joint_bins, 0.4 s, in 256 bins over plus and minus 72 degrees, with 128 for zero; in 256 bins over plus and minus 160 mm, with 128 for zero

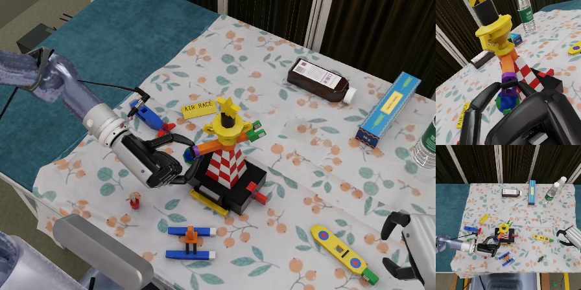R joints 9 -61 33 -79 -135 49 43, 370 -315 167, -10 64 -76, 84 46 28, 26, tips -37 70 128, -36 119 135, -33 84 80, -50 84 71, -68 90 65. L joints -49 -100 -21 -34 -8 -85 -101, 370 42 141, 82 -52 -25, -58 -72 -39, 20, tips 46 70 128, 50 114 134, 39 83 80, 54 84 68, 70 91 59. Camera 9 -247 822, 48 32 -82, 55 -83 0

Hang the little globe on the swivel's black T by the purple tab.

128 128 128 128 128 128 128 83 128 128 128 128 128 128 128 128 128 128 128 128 128 128 128 128 128 128 129 128 128 128 0 128 128 128 128 128 128 128 128 128 128 128 128 128 128 128
